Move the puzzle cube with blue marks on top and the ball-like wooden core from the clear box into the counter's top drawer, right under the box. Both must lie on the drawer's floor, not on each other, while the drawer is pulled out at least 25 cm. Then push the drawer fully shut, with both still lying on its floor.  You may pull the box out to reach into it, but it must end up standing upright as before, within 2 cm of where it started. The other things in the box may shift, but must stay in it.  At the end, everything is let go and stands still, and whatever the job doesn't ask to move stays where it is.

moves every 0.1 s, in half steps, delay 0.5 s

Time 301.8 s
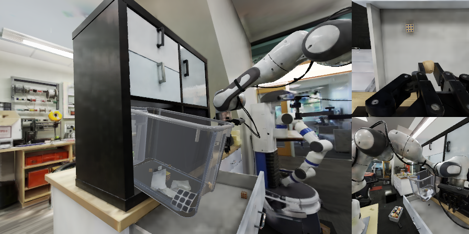C497 R572546462504600499440502420021e622447359

R501646538502502510490
R496632531502502510490
R490620524502504510490
R488594521502504510490
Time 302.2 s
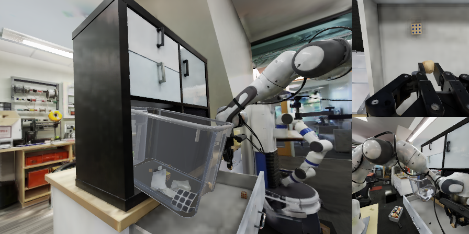C497 R575572466504600498440501420021e619458367

R487574518502504510490
R488554516504504511490
R488542516504504511490
R489528513503504508490
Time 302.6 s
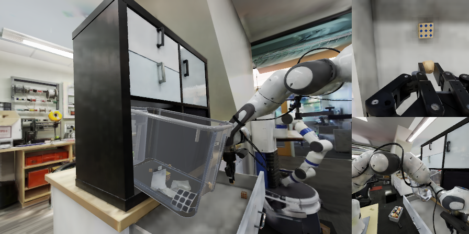C497 R577592468504600498440501420021e618469373

R490516511503504508490
R490510511503504508525
R492510507503504508525
R492510507501504507525
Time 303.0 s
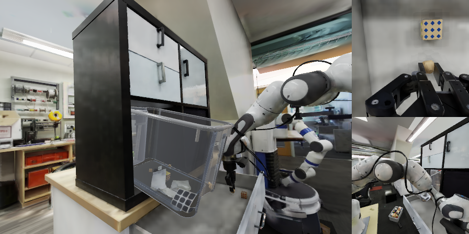C497 R577602469504600499440501420021e617476376

R492510507501504507517
R495508506501504507507
R497506505501502507500
hold
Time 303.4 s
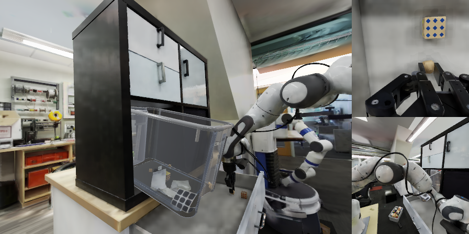C497 R576603470504600499440501420030e616478376

hold
R497498496
R495498496
R495498496
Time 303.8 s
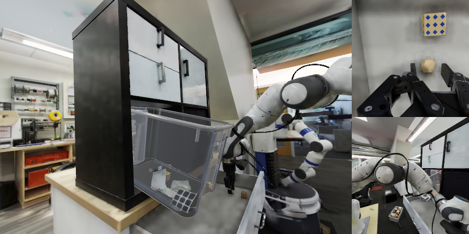C497 R575604470501600500439501421047e616479377

R497498496
R501462498
R503426499
R504384497
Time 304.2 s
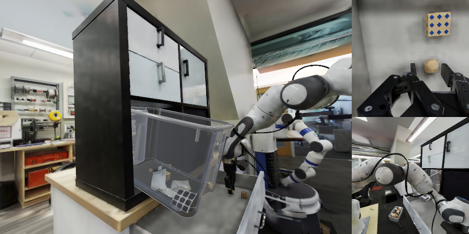C497 R576604471500600500439500421046e617479377

R507352490
R511336478495500496500
R515332469494500495500
R518380467494500495500
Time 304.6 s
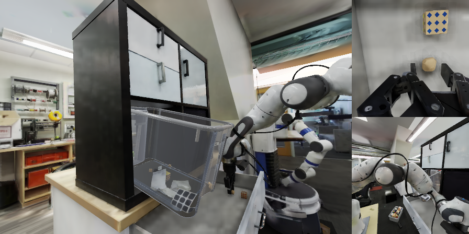C497 R575603472499600501439500421046e617477376

R519430465494500495500
R519476465492500494500
R520500468492500494500
R518504471494500495500
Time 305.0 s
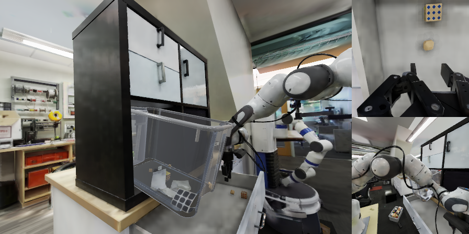C497 R573585475498600503439501421046e619470374

R514498480
R511490487
R507486495
R505488498
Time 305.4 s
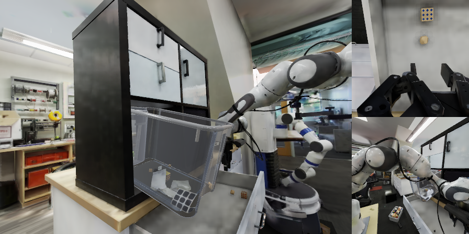C497 R573573474498600502439500421046e620463371

R504492502
R501500503
R499504502
R499506502
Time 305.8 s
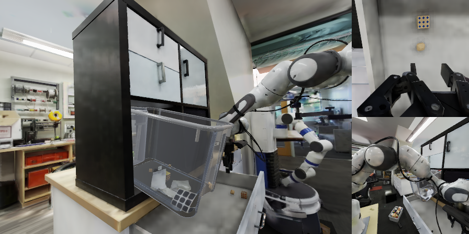C497 R575574471499600499439499421046e620462370

R498504504
R500504504
R499504506
R499504506
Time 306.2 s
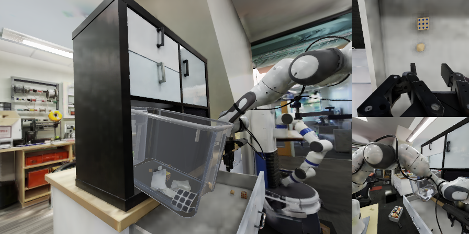C497 R576572470499600499439499421046e620460369

R499504506
R499502506
R498468495501512503500
R499434484502526505500
R500392469501540507500
R499362451501550512500
R500344436497556514500
R501342425497558516500
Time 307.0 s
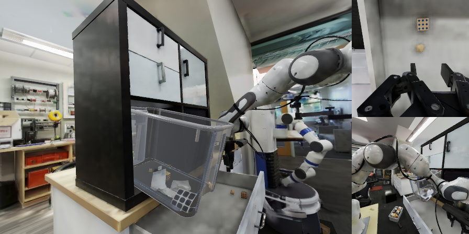C497 R576572470500600499439499421046e621459369

R503344421497558516500
R504352419497558516500
R504356419497558516500
R503358421496558518500
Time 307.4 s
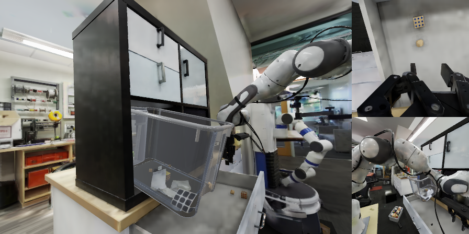C497 R575557469497600503424500434046e622452363

R498362417496558518500
R495366413495556520500
R490374402497556521500
R485382393496556522500
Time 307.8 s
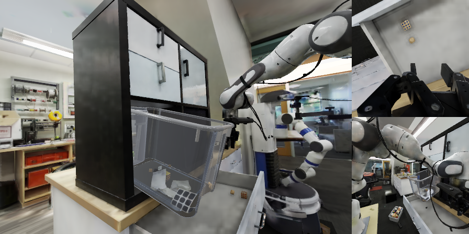C497 R575537463493600505411496454046e626440353

R478394376495554524500
R473402364496554527500
R468418351495550529500
R463430342497548530500
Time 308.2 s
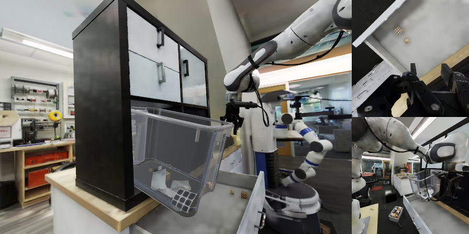C497 R575513454487599509402489483046e633430339

R457448337500546531500
R453462337502542532500
R452474334502540532505
R455480336502538532505
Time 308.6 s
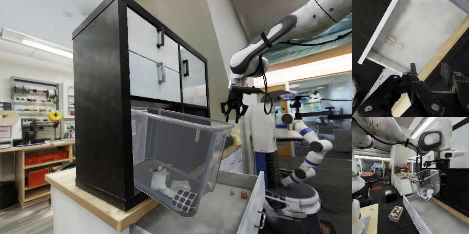C497 R572498439481597513403480509046e640424324

R457482337502538532505
R458480339502538532500
R455488347505532531500
R451496354507528532500
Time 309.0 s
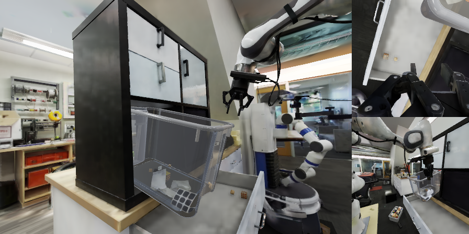C497 R565491421473595517408469526047e649421309

R449510375509518531500
R450522393510512529500
R455526418510508525500
R461526434509506522500
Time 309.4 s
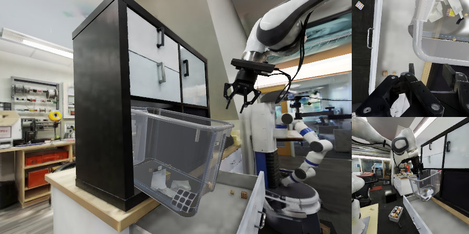C497 R558489398465591523419458541052e658422293

R467518453506504519500
R474510463504504515500
R482500478503504512500
R489492486502504510500
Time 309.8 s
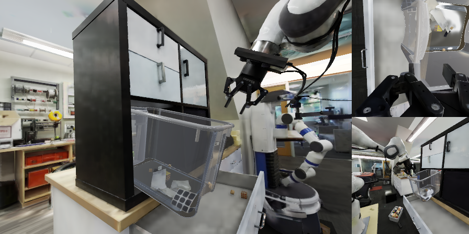C497 R548491378455584530428446543052e665426281

R493490492500504509500
R493488492498504508500
R493488492498504508500
R493488492498504508500
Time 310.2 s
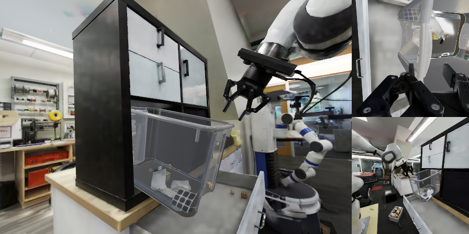C497 R545495373451581532431441542052e667427278

R495490493499502506500
R495494496
hold
hold
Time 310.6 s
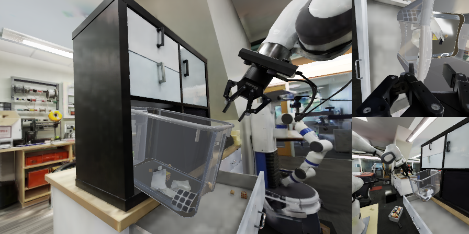C497 R545495372450580533431440542052e667428278

hold
hold
R483526507501504498500
R467548513501506498500
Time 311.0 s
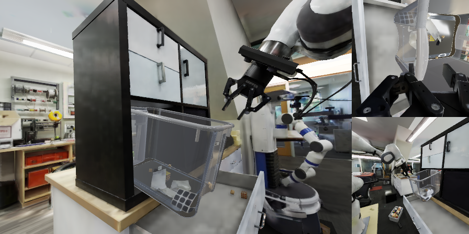C497 R544493371448579533434438543052e668428277

R458564522501506498500
R456570532
R461560534
R466548533
R475528524
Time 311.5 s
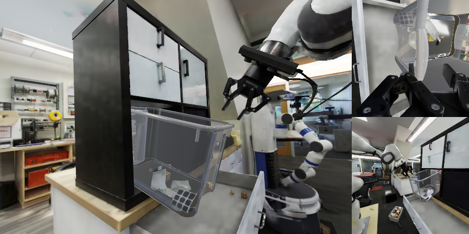C497 R543494371448578534435438543052e667428278

R481512517
R484502514498500499460
R485496513498500499460
R485496513498500499460
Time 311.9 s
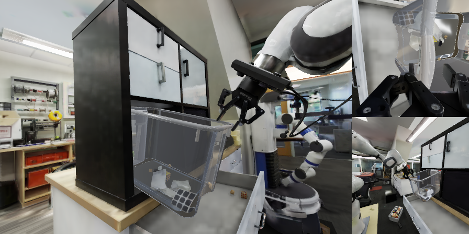C497 R539503373449578535435438544052e661425282

R488498512498500499461
R492502507499500497471
R496504505499500497479
R500516500497500496480
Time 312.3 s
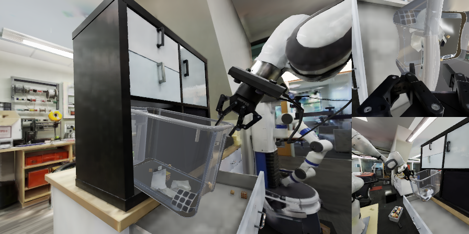C497 R537506374449578535435438544039e658424285

R505520498497500496481
R506520496497500496481
R506520496
R506520496
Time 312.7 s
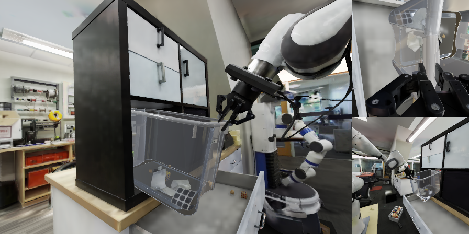C497 R535503376448577536436437544020e657424285

R506520496
R506520496
R496506503495500493490
R487492509492500489490
R476478517491500487490
R469468523490500484490
R462462528490500484490
R458460531490500484490
R451462536491500487490
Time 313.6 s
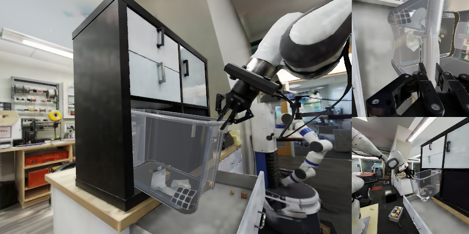C497 R535502376448578536436437544020e655424286

R445464540492500489490
R440472546494500490484
R430474553495500493484
R419480561497498496484
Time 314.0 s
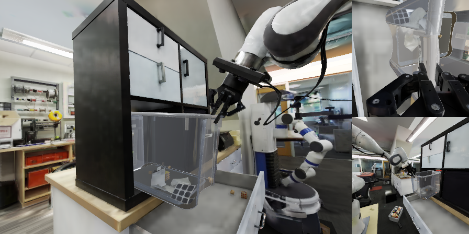C497 R530496379452581533433442546018e652423288

R416484564
R436486549
R434486548
R433486547
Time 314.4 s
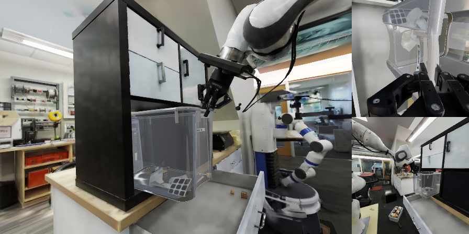C497 R522491386456585530430447548017e644422297

R447484536
R446486538
R449486535503500499490
R453484533
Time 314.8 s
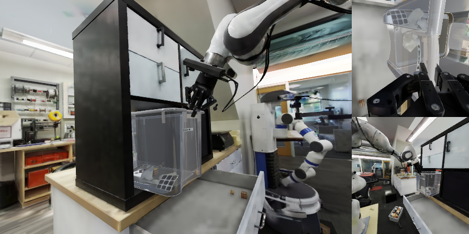C497 R511491394456585529430448548017e637422309

R459484529
R464486523
R469488518
R474490512
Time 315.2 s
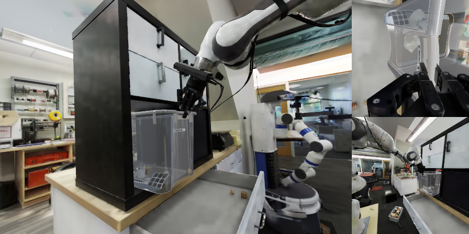C497 R505491399456585528430448548017e632423317

R478492509
R479492507503498499490
R479494506
R479496507
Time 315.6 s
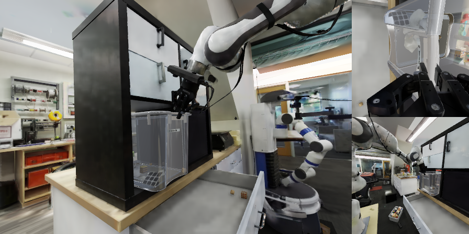C497 R499491404456585529430447548017e629425324

R483496503
R487496500
R493496496
R494496495
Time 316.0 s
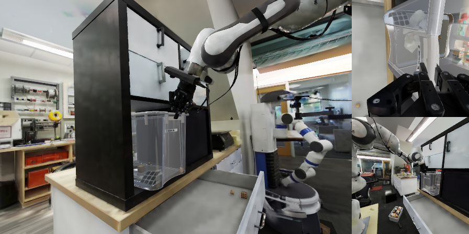C497 R496491406455585528430447548017e627427327

R496496494
R496496494
R496496494
R498496495
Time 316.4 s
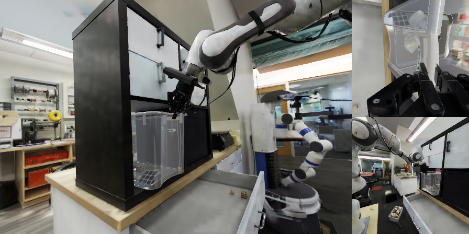C497 R495491408455585528430447548016e626428329

R500496496
R502498496
R501498498
R501498498
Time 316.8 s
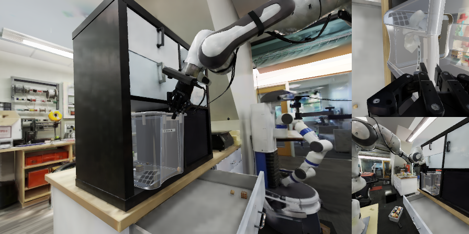C497 R494491408455585529430447548016e626428329

R501498498
R501498498
R503498499
hold
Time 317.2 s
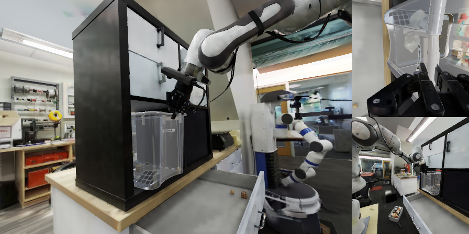C497 R494491407456585529430447547017e625428329

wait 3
R503498499500500500534
R503498499500500500534
R503498499500500500534
R504498500500500500524
R505498503500500500515
R505498503500502500505
R505500503
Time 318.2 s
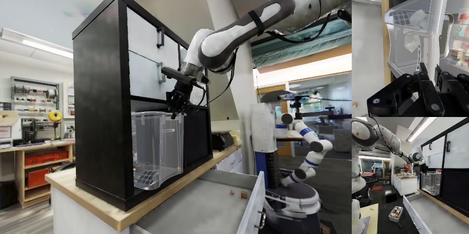C497 R494491407456585529429447547026e625428329

R505500503
R504502502
R504502500
hold
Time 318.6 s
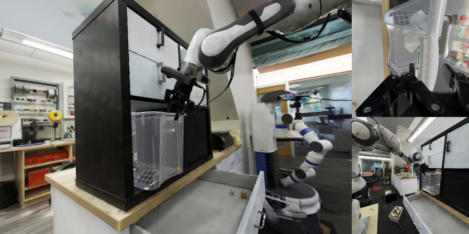C497 R494491407456585529429447546050e625428329

hold
hold
R517474488
R533446478
R569460469499502497495
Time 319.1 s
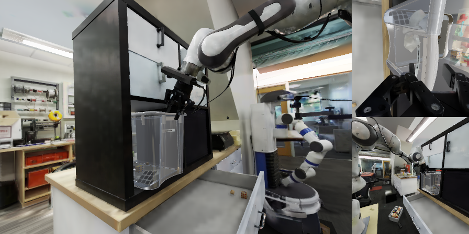C497 R494491407456585529429447547050e626427328

R597484460498500495495
R619536460495500491490
R630574466496500489495
R633596469496500489490
R629602472498500490495
R624600474499500493488
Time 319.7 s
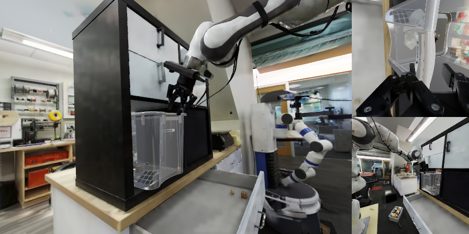C497 R498485405457585530430447548047e628426324

R621598475501500494493
R619594475501500494488
R619592475503500495495
R616590476503500495489
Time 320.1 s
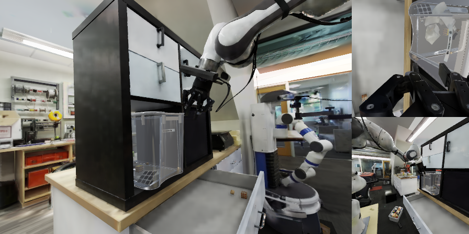C497 R516495401463589527427455551037e635422314

R614588476503498495494
R612588476503498495489
R612588476503498495494
R606590478503498495490
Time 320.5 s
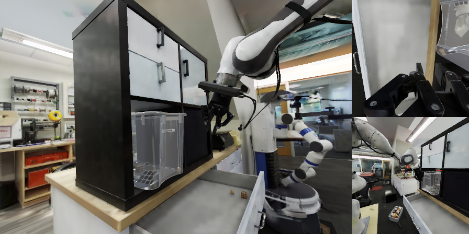C497 R537513397470592524425462555022e641421305

R603592481503498495495
R595600484504498497493
R588606487505498498500
R577616493507498499500
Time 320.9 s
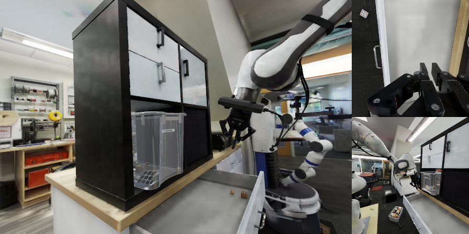C497 R553526394476594523424467556013e644421301

R566624497506496501500
R552632503508496502500
R541638507507496504500
R531632510507496504498
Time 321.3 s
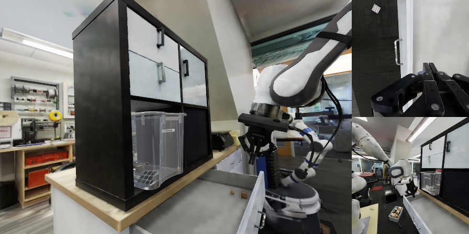C497 R572544390481596521424472558002e645421300

R523624513505496503498
R514606513505496503498
R508592515505494503498
R502572514505492503498
